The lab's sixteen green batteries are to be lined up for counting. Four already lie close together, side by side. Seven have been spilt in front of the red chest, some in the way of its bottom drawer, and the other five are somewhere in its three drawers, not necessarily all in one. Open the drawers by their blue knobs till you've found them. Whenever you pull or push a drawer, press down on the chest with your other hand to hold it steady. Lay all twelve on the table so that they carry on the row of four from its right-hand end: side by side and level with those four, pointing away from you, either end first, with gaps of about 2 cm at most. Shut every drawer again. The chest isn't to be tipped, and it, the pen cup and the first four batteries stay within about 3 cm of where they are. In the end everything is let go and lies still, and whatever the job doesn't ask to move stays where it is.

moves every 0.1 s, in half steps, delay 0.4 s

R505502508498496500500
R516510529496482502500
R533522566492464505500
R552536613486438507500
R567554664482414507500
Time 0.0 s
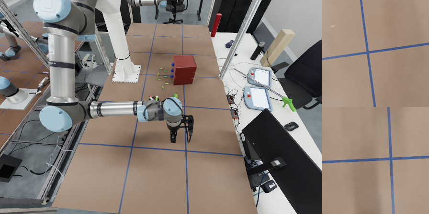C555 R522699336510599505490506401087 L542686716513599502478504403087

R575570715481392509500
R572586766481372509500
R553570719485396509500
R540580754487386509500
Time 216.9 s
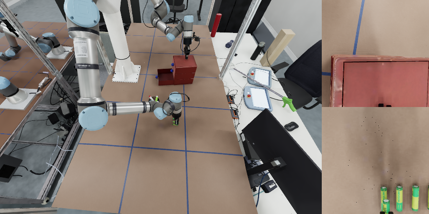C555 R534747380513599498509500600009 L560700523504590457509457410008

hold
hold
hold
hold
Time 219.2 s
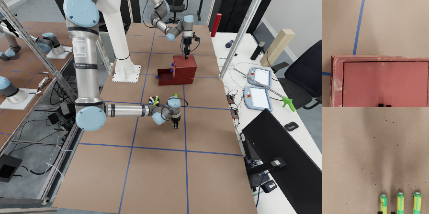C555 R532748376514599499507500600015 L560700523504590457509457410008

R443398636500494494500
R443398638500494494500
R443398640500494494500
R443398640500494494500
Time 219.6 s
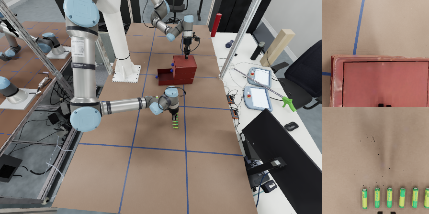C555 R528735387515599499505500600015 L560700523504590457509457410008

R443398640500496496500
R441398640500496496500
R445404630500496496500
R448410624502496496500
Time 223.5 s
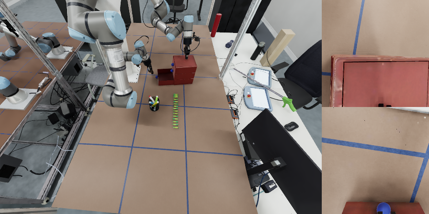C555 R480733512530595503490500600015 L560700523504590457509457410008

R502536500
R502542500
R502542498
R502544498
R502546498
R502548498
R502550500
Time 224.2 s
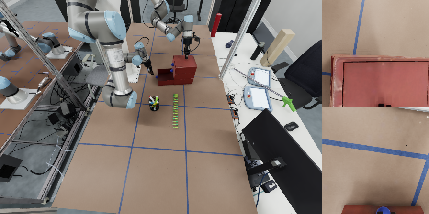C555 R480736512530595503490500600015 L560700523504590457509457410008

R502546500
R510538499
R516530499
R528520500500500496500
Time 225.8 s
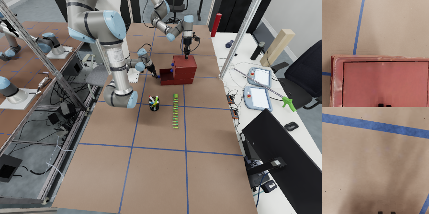C555 R490748513539592503490500600015 L560700523504590457509457410008

R544498505501500488500
R544498505501500488500
R546496505501500488500
R548496505501500486500
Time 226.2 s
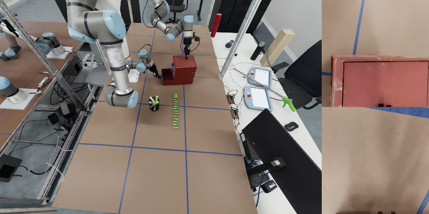C555 R496748514544590504490500600015 L560700523504590457509457410008

R552496504503500486500
R552496504503500484500
R554496504503500484500
R544496503501500488500
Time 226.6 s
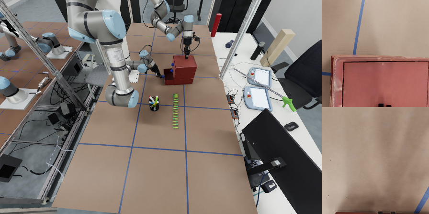C555 R501748514549587504490500600015 L560700523504590457509457410008

R544498503501500488500
R546498503501502488500
R548498503501502486500
R552498504501500486500
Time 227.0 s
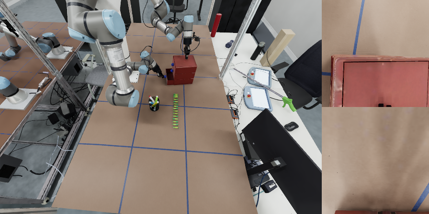C555 R507748515554584505490500600015 L560700523504590457509457410008

R552496504501500486500
R554496504503500486500
R544496503501500488500
R540496503501500490500
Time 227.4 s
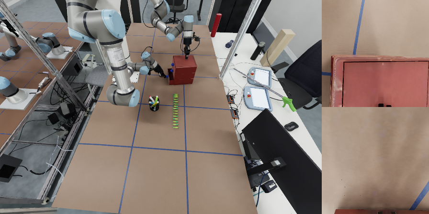C555 R512748515558581505490500600015 L560700523504590457509457410008

R536496502502500494500
R530496502
R524496500
R518498501
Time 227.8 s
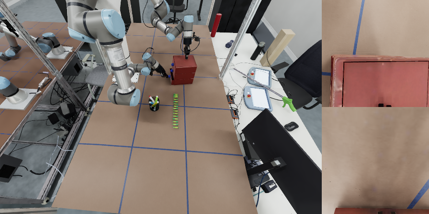C555 R518748516562578506490500600015 L560700523504590457509457410008

R512498501
R508498499
R506498500
R482482497 L499488508
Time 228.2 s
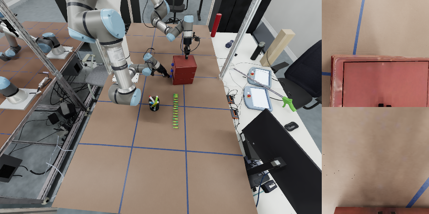C555 R521748516564577506490500600015 L560700523504590457509457410008

R460468495 L497474514
R451442461 L496446524
R449422429 L498420532
R463406394500500500540 L501402538500500498540
R475398369500500500540 L499394542500500498540
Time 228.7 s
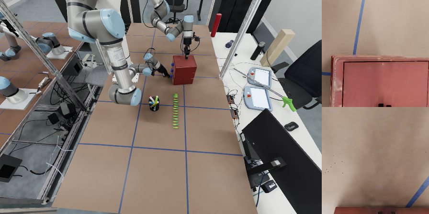C555 R521747516564577506490500600015 L559700524504590458509457410008

R484392355500500500540 L499390544500500498540
R492416384500500500540 L500414536500500500540
R496414380500500500530 L498412536500500500540
R496414380500500500514 L498412536500500500527
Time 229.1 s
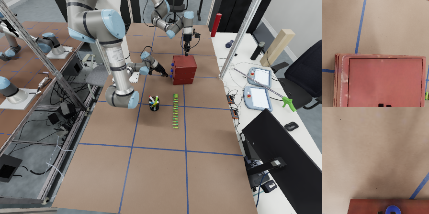C555 R516739509564577506490500600015 L559693527504591458509458410008

R497410370 L499408538500500500513
R498416380 L498414534500500500512
R499426394 L500424530500500500505
R499446426 L500446522
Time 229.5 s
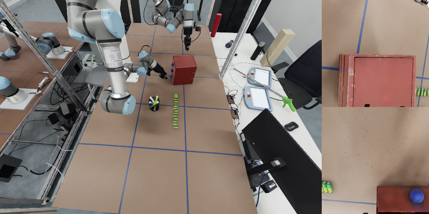C555 R514728494564577506490500600056 L558681531504591458509458410048

R499464452 L501464514
R500480474 L501476508
R501488486 L502486504
R502494494 L502490502
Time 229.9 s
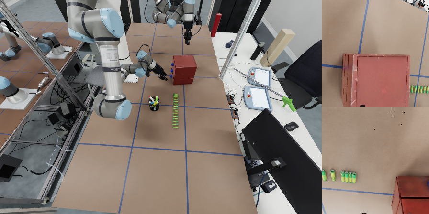C555 R514719480564577506490500600060 L558672535504591458509458410060

R502496496 L502492502
R502496498 L502492502
R502496498 L502492502
R502496498 L502492500
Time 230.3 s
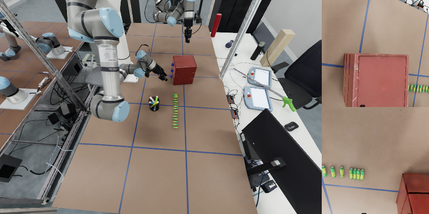C555 R514716476564577506490500600060 L558669536503591458509458410060

R502496498 L500494500
hold
hold
hold
hold
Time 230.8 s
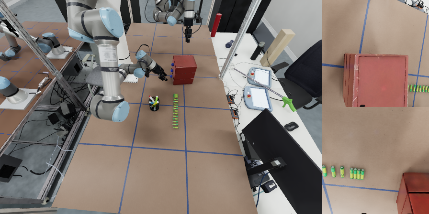C555 R514715475564577506490500600060 L558668537504591458509458410060

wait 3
R501508510500500500460 L502508496500500500460
R501516520500500500460 L502516494500500500460
R502524528500500500460 L501524490500500500460
R502530534 L499530488
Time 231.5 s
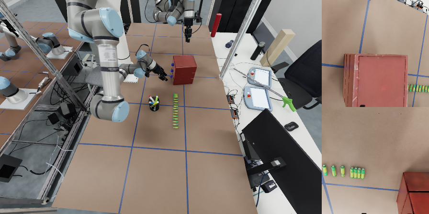C555 R514715475564577506490500600060 L558668537504591458509458410060

R503532538500500500470 L499532486500500500460
R503532540500500500486 L499532486500500500473
R503530538 L499530488500500500487
R503530538 L501530488500500500488
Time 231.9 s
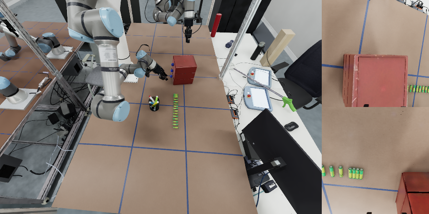C555 R514716477564577506490500600038 L558669536504591458509458410043

R503530538 L501532488500500500495
R505530538 L501532488
R505532540 L499534486
R505532540 L499534486
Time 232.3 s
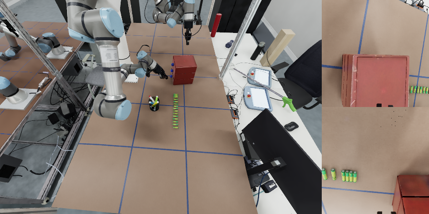C555 R515720481564577506490500600016 L559672535504591458509458410011

R503532540 L499534486
R503530538 L499530486
R503530538 L499530488
R503530538 L499530486
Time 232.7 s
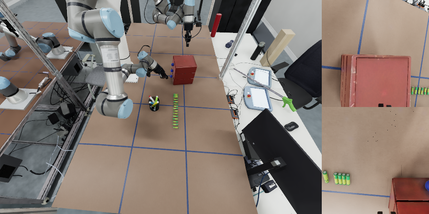C555 R515723485564577506490500600016 L559676533504591458509458410008

R503532540 L499532486
R503532540 L499534486
R503532540 L499534486
R503532542 L499534486
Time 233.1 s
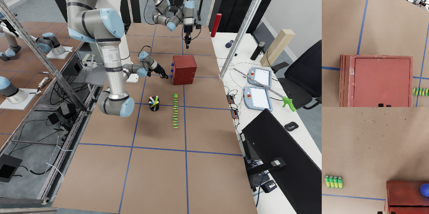C555 R516727490564577506490500600016 L559679532504591458509458410008

R503530538 L499530488
R503530538 L499530488
R503530538 L499530488
R503530538 L501532488
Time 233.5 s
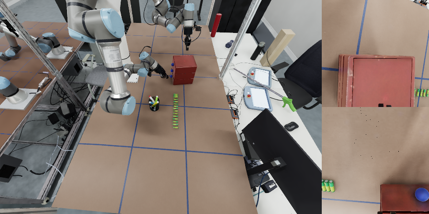C555 R517730494564577506490500600016 L559683530504591458509458410008

R503532540 L501534486
R503532540 L501534486
R503532542 L499534486
R503530538 L499530488
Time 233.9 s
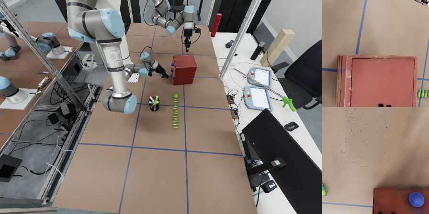C555 R517734499564577506490500600016 L559686529504591458509458410008

R503528538 L499530488
R502528536 L499530488
R502528536 L499528488
R500526534 L499528488
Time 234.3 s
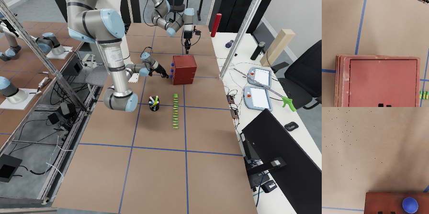C555 R518737503564577506490500600016 L559690527504591458509458410008

R500524532 L499526488
R500522528 L499524490
R500520526 L497522490
R500518524 L497520492
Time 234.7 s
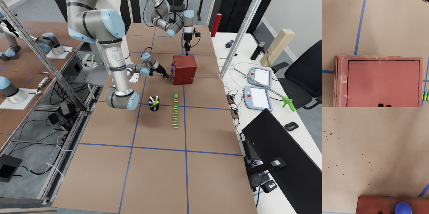C555 R518740507564577506490500600016 L560693526504591458509458410008

R500518522 L497518492
R499516520 L498518494
R499514518 L498516494
R499512516 L498514496
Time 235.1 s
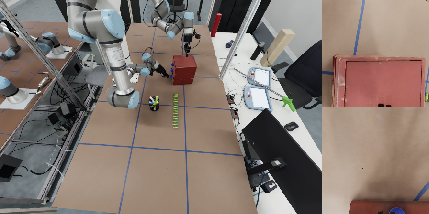C555 R519743510564577506490500600016 L560695525504591458509458410008

R501510514 L498512496
R501510514 L498510498
R501510512 L498510498
R501510512 L498508498
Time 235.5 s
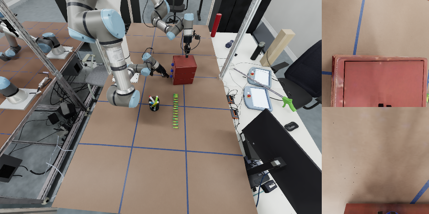C555 R519745512564577506490500600016 L560697524504591458509458410008

R501508510 L498508498
R501508510 L498508498
R501508510 L498508498
R501508510 L498508500
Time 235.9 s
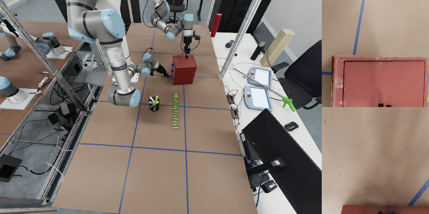C555 R519746514564577506490500600016 L560698524504591458509458410008

R501508508 L498508500
R501506508 L498508500
R501506508 L498508500
R502504506 L498508500
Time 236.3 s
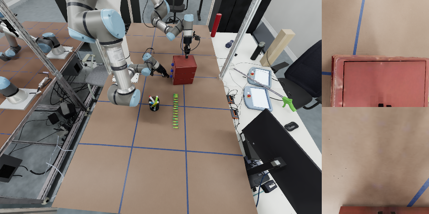C555 R520747515564577506490500600016 L560698524504591458509458410008

R504504506 L498510500
R504502504 L500510500
R504502504 L500508502
R504500502 L500506502
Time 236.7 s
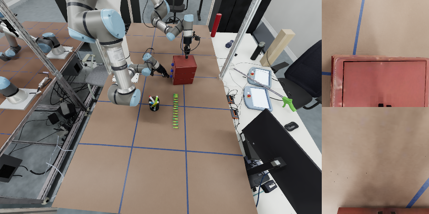C555 R520747515564577506490500600016 L560699524504590458509457410008

R504500502 L500504502
L500504502
L500504502
L500504502
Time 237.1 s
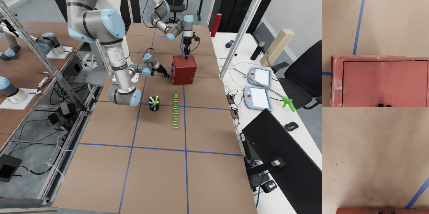C555 R520748516564577506490500600016 L559700523504591458509457410008

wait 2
L500502504
L500502504
L500502504
L500502504
L500502504
R508500501 L500502504
R518500501 L500502504
R520500501 L500502504
R518500501 L500502504
R512500501 L500502504
R508500501 L500502504
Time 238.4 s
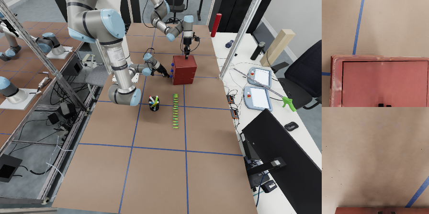C555 R521748516564577506490500600016 L560700523504590457509457410008

R504500502 L500502502
L500502504
R492492499 L500502504
R480484497 L500502504
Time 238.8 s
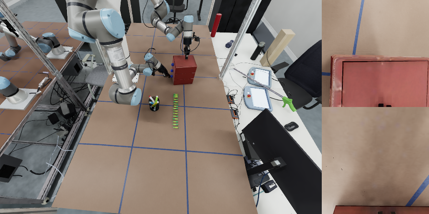C555 R523748516564577506490500600016 L560700523504590457509457410008

R480454497 L500502504
R482428497 L500502504
R486406499 L500502502
R492390499 L500502504
R498408498 L500502504
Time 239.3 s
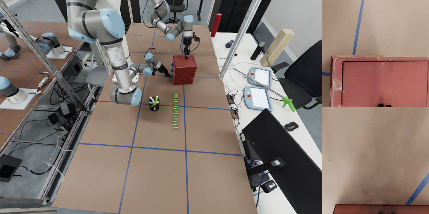C555 R523747516564577506490500600016 L560700523504590457509457410008

R506430498 L500502504
R512456497 L500502502
R516476499 L500502504
R516486501 L500502504
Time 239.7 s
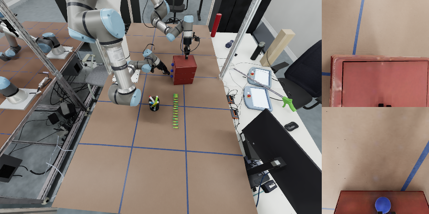C555 R521737516564577506490500600016 L560700523504590457509457410008

R514492501 L500502504
R510496501 L500502504
R508500499 L500502502
R504500500 L500502502
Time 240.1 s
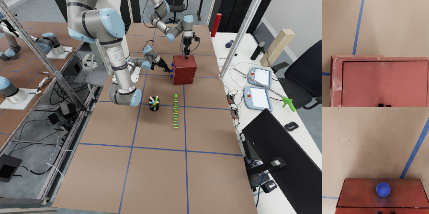C555 R522730516564577506490500600016 L560700523504590457509457410008

L500502504
R490494499 L500502504
R480486497 L500502504
R480456497 L500502504
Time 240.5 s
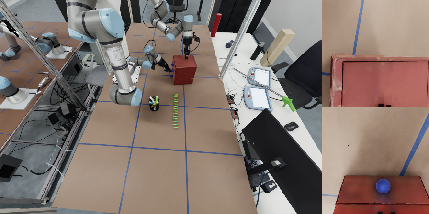C555 R524730516564577506490500600016 L560700523504590457509457410008

R482430499 L500502502
R488408499 L500502502
R494392498 L500502504
R502410500 L500502504
R508430499 L500502504
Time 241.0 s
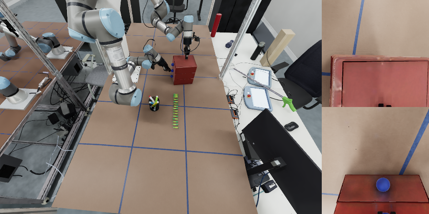C555 R523727516564577506490500600016 L560700523504590457509457410008

R512456501 L500502504
R516474501 L500502502
R516486501 L500502504
R514492501 L500502504
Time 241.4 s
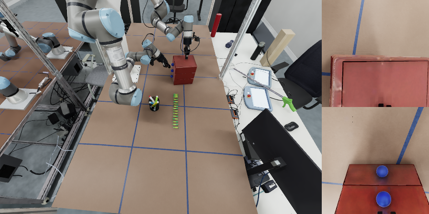C555 R522716516564577506490500600016 L560700523504590457509457410008

R510496501 L500502504
R508500499 L500502504
R504500500 L500502504
L500502502
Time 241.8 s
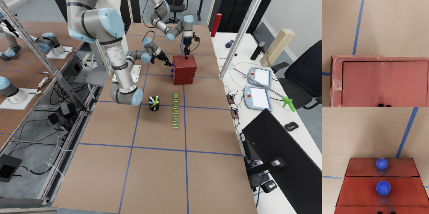C555 R523712516564577506490500600016 L560700523504590457509457410008

R490492499 L500502504
R480486497 L500502504
R463468487 L500502504
R450456475 L500502504
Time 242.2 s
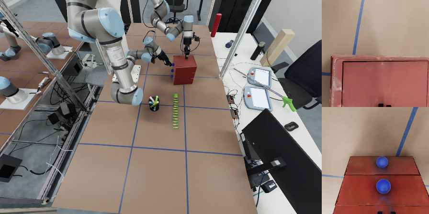C555 R524712516564577506490500600016 L560700523504590457509457410008

R454440439 L500502504
R461426404 L500502502
R471434406500500500540 L500502502
R482446415500500500540 L500502502
R489458429498500500540 L500502504
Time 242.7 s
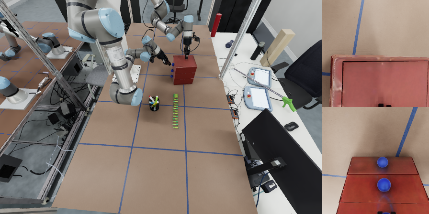C555 R521709515564577506490500600016 L560700523504590457509457410008

R494466442498500500540 L500502504
R494470448498500500530 L500502504
R495472452500500500514 L500502504
R497474454 L500502504
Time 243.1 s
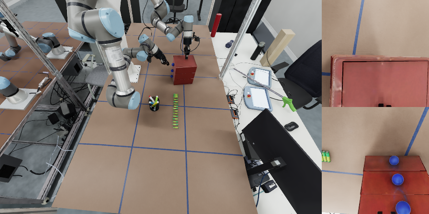C555 R517701505564577506490500600023 L560700523504590457509457410008

R497476456 L498502504
R497476456 L500502504
R497476458 L500502504
R497476460 L500502502
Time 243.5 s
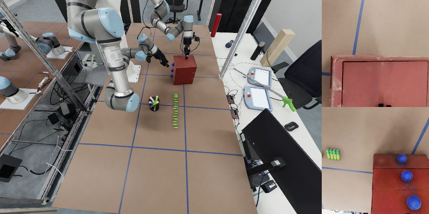C555 R517697498564577506490500600058 L560700523504590457509457410008

R497478462 L500502504
R498480464 L500502504
R498482468 L500502504
R496482470 L500502504
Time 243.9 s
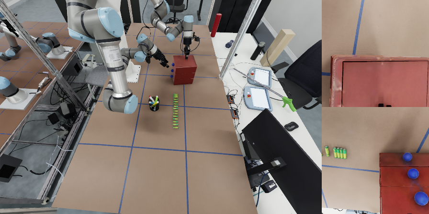C555 R516694493564577506490500600060 L560700523504590457509457410008

R496484472 L500502502
R496486476 L500502504
R498486478 L500502504
R499490482 L500502504
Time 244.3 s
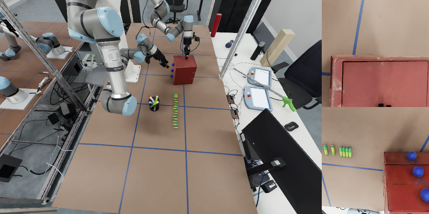C555 R516692489564577506490500600060 L560700523504590457509457410008

R499490484 L500502504
R499490484 L500502504
R499492486 L500502502
R499492486 L500502504
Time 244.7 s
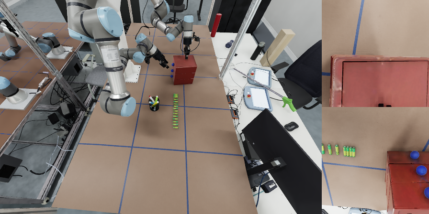C555 R516690486564577506490500600060 L560700523504590457509457410008

R499492488 L500502504
R499492488 L500502504
R499494490 L500502504
R497494490 L500502504
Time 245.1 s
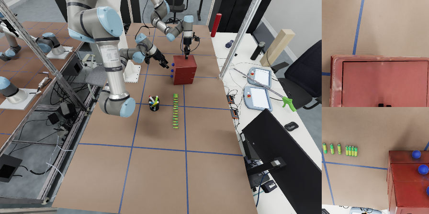C555 R516689484564577506490500600060 L560700523504590457509457410008

R497494490 L500502502
R497494490 L500502504
R499494492 L500502504
R499494492 L500502504
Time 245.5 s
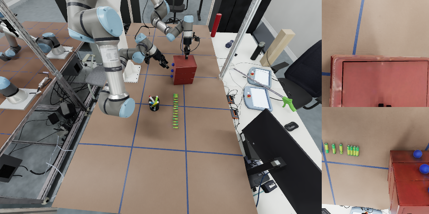C555 R516688483564577506490500600060 L560700523504590457509457410008

R499494492 L500502504
R499496492 L500502504
R499496492 L500502504
R499496492 L500502502
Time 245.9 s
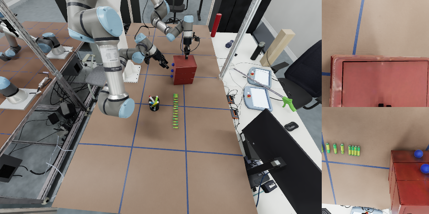C555 R515688482564577506490500600060 L560700523504590457509457410008

R499496492 L500502504
R500496494 L500502504
R498496494 L500502504
R498498496 L500502504
